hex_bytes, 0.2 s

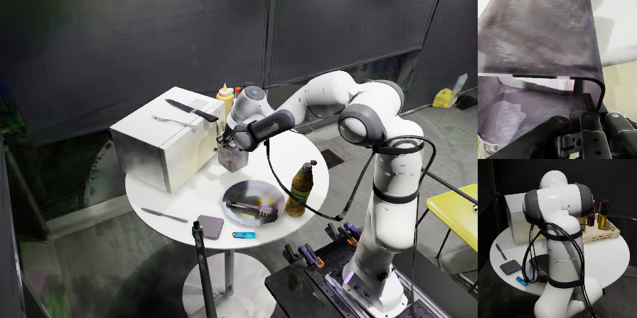R -55 846 1146, -32 88 35, -74 0 -68, 4. Camera 1031, 0 63 78, 100 0 0

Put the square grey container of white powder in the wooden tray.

7FC8007FC800800800FFF
